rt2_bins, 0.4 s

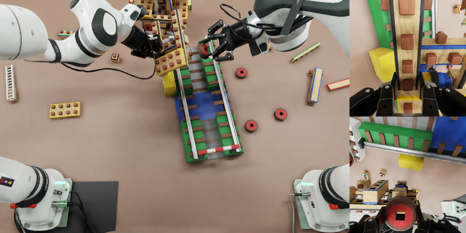R 444 -76 272, -2 79 -61, -95 -20 -22, 52. L 473 87 196, 0 -62 -79, 0 -79 62, 32. Camera -93 19 1035, 35 1 -94, 0 -100 -1

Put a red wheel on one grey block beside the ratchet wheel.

0 128 134 123 128 128 128 221 128 128 128 128 128 128 254
